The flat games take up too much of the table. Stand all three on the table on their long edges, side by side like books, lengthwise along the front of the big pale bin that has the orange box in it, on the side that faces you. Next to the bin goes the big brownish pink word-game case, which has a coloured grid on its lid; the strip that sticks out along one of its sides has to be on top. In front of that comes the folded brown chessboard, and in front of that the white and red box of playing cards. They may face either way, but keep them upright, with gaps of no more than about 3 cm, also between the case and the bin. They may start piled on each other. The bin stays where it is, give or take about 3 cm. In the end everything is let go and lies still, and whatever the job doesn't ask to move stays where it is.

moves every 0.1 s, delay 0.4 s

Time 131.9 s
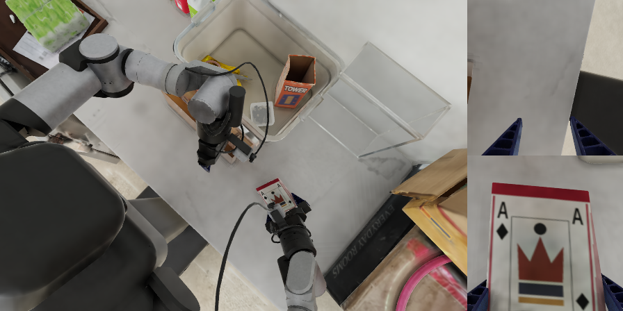C582 R539736243487574566579468552093e519639154 L483702269495588452457455422047e428644322

R474491508508496494490
R472489510509495491490
R474491508507496494490
R475491509508496494490e477515488
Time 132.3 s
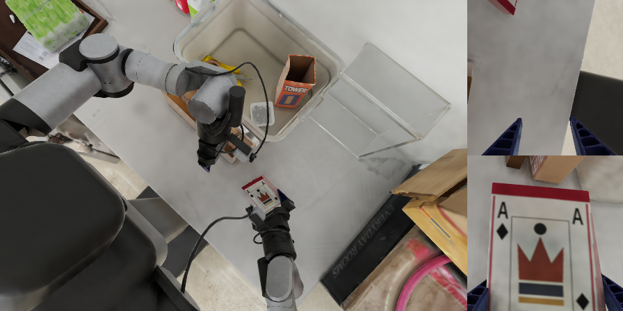C582 R528733246489567573571453553093e514639149 L483702269495588452457455422047e428644322

R472489510510494491490
R475491508508496494490
R477490508508497494490
R472489510509495491490
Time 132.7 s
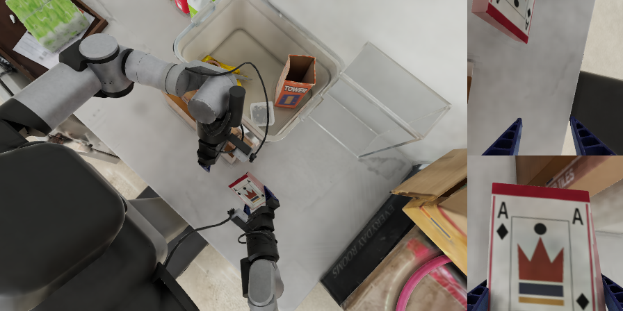C582 R517730249491560579561440552093e507643144 L483702269495588452457455422047e428644322

R475491507507496494490
R478491507507496494490
R477490508508496493490
R477491507508497495490
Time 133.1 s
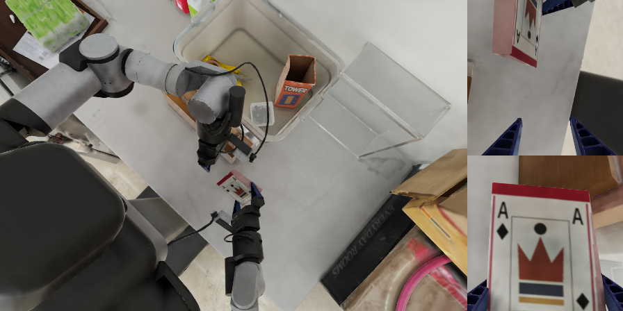C582 R506727253491551586549428548093e494651140 L483702269495588452457455422047e428644322

R489494504505498497490
R491496503503499497490
R490496503504498496490
R488495504504498497490
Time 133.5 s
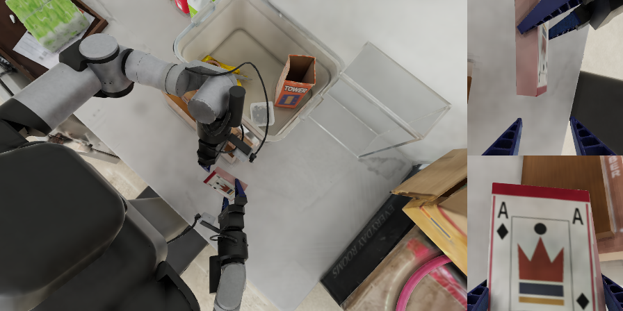C582 R496724256489543590538418543093e480657139 L483702269495588452457455422047e428644322

R493496503503499498490
R494496502502499498490
R494497502502499499490
R495497502502499498490
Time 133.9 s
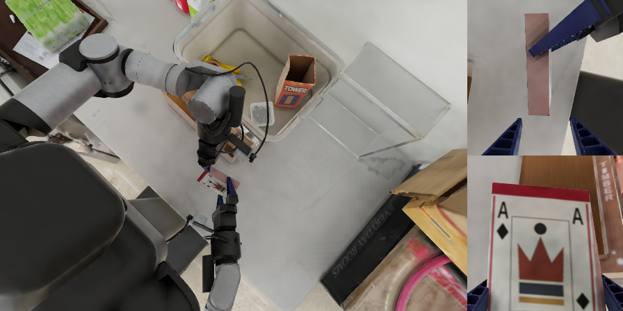C582 R491722258488538592533414540093e471660140 L483702269495588452457455422047e428644322

R496497502
R496498501502500499490
R495497502502499499490
R497499501
